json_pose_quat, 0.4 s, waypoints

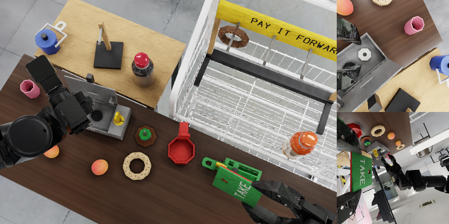R 306 -31 240, 11 99 -13, 41 7 91, 72. L 357 424 64, 19 29 -94, 84 -54 0, 41. Camera 190 89 985, 27 12 -96, 40 -92 0
{"right": {"position": [0.306, -0.031, 0.240], "rotation": [0.099, -0.196, -0.724, -0.654], "gripper": 0.072}, "left": {"position": [0.357, 0.424, 0.064], "rotation": [0.081, -0.865, -0.471, -0.153], "gripper": 0.041}}

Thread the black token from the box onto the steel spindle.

{"right": {"gripper": 0.058}, "left": {"position": [0.358, 0.418, 0.063], "rotation": [0.064, -0.912, -0.366, -0.175], "gripper": 0.042}}
